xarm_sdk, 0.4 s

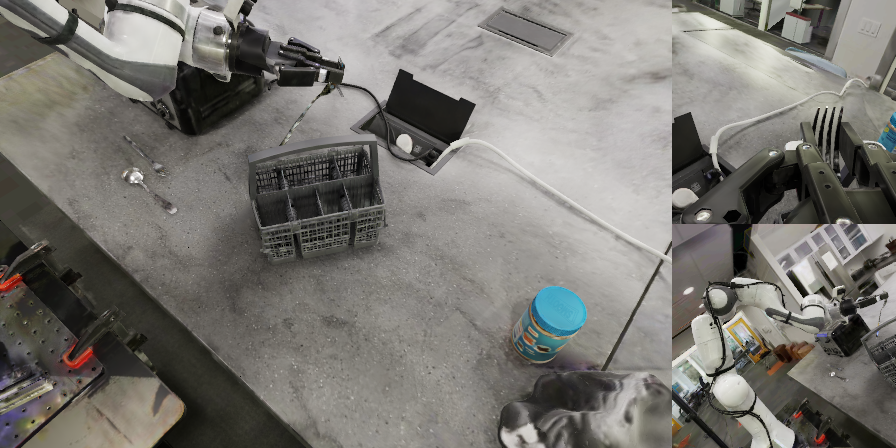R 672 -202 280, 53 -82 -21, -80 -57 20, 24. Camera 153 -614 750, 47 38 -80, 62 -78 0
arm.set_servo_cartesian([672.1, -202.2, 279.6, 136.3, -73.0, -12.1])
arm.set_gripper_position(229)

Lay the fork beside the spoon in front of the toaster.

arm.set_servo_cartesian([619.0, -151.5, 268.6, 148.9, -69.3, -30.8])
arm.set_gripper_position(0)
